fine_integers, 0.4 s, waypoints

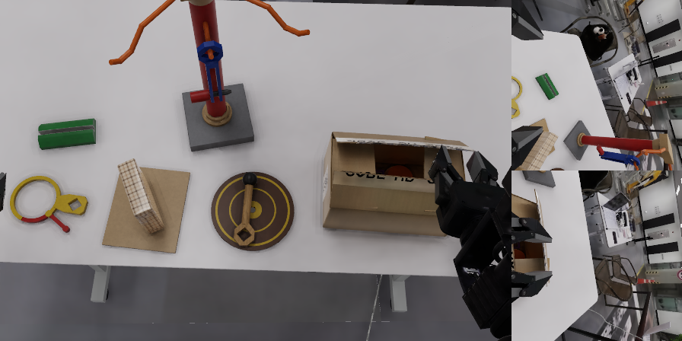R 453 -224 232, 91 2 -42, -3 -99 -12, 42. L 376 426 284, 86 -9 -50, -23 -95 -22, 107. Camera 137 33 861, 40 4 -91, 9 -100 0
45322,-22381,23167,-25744,1439,-16433,4151,37634,42629,28418,-26106,4780,-15375,10660

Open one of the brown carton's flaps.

44951,-19699,21637,-27572,812,-14162,1080,37405,43265,25472,-28837,5400,-11990,10660
